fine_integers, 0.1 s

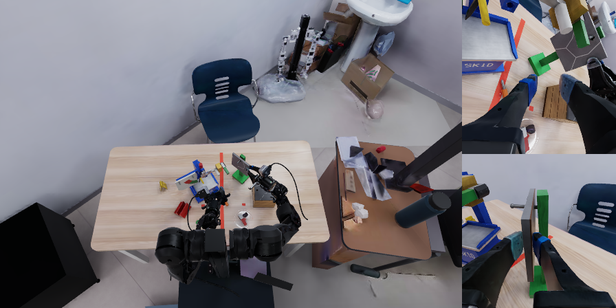R 418 -132 196, 69 72 -3, 72 -69 -6, 9. L 301 8 207, 87 -21 -44, 14 -77 63, 25. Camera -178 -35 1368, 50 -1 -87, -3 -100 0
41773,-13182,19589,-17813,-6970,-16816,913,30097,842,20713,22207,6180,12581,2543

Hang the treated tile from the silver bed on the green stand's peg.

42389,-13425,19396,-17679,-6856,-16813,0,30108,857,20717,22208,6182,12588,2574
